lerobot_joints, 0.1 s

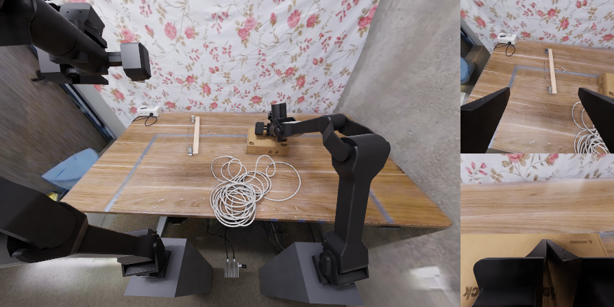R joints 12 122 80 5 14 10, 566 -172 83, 81 -7 -59, -9 -100 0, 0. L joints 9 83 121 -80 1 1, 316 300 416, 73 10 -67, 14 -99 0, 85. Camera -48 24 543, 69 3 -72, 3 -100 -1
{"right_j1.pos": 11.9, "right_j2.pos": 121.9, "right_j3.pos": 80.1, "right_j4.pos": 4.7, "right_j5.pos": 13.5, "right_j6.pos": 10.2, "right_grip.pos": 0, "left_j1.pos": 9.2, "left_j2.pos": 82.7, "left_j3.pos": 120.6, "left_j4.pos": -80.3, "left_j5.pos": 1.1, "left_j6.pos": 1.0, "left_grip.pos": 99}

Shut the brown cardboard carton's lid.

{"right_j1.pos": 11.9, "right_j2.pos": 123.0, "right_j3.pos": 79.1, "right_j4.pos": 6.9, "right_j5.pos": 13.6, "right_j6.pos": 9.9, "right_grip.pos": 0, "left_j1.pos": 9.2, "left_j2.pos": 82.7, "left_j3.pos": 120.6, "left_j4.pos": -80.3, "left_j5.pos": 1.1, "left_j6.pos": 1.0, "left_grip.pos": 100}
